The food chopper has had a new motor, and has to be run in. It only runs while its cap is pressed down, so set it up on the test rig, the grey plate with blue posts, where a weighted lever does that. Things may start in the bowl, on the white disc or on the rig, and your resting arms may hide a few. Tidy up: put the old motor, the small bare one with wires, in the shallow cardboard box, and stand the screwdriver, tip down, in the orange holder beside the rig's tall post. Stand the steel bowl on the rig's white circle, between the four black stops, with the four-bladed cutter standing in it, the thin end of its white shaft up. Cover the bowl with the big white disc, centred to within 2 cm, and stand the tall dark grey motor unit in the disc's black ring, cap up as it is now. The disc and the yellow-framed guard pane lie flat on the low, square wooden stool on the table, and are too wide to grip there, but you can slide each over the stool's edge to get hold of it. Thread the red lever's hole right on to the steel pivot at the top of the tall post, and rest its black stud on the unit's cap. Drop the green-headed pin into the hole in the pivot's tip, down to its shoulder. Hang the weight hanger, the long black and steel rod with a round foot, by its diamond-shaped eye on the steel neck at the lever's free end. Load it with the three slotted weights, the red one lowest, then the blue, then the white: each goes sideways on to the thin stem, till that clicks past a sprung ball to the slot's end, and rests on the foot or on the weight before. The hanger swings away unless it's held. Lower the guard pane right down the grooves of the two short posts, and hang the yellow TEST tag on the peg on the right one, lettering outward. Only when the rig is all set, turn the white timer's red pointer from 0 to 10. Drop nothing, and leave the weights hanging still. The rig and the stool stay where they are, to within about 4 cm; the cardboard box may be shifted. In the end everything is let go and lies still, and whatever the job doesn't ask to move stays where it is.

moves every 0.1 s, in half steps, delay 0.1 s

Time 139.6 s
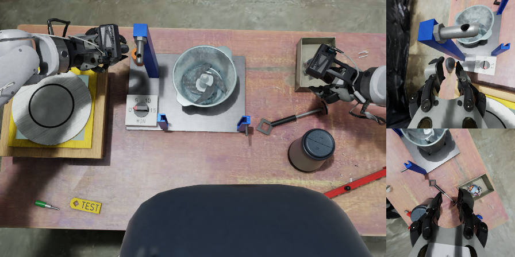C580 R573718314451582530552500585037e629646223 L458706334570562536514537408024e387628248

L500498544488474475490
L503510532488474475490
L504514526486476475490
L505522516484476475490
L507522515486476473490e504538498
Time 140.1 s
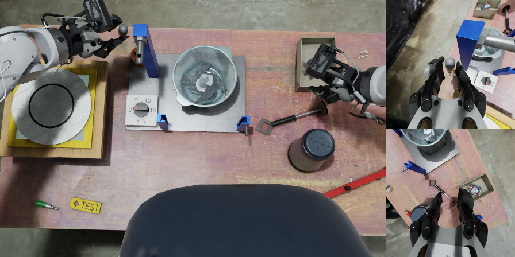C580 R573718314451582530552500585037e629646223 L459706344574549547542520412024e390633251

L507526511484476473490e506540497
L507528511484476473490
L504528506489484485490
L504526502496494494490
L502520502498496496490
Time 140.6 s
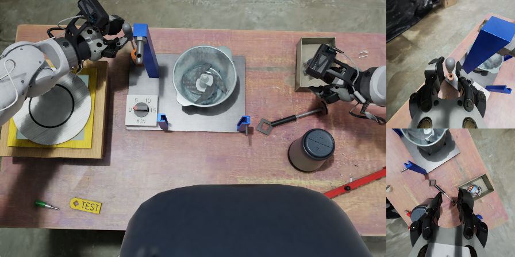C580 R573718314451582530552500585037e629646223 L460711347573541555560501420024e391641251

L502518502
L502516502498498496490
L502514502
L500514500498498496490
L502514500
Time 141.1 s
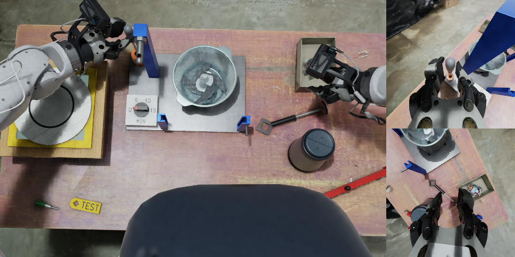C580 R573718314451582530552500585037e629646223 L460715348573540556561498421024e393643252

L502510500
hold
hold
hold
L500502500
L498502500498500500490
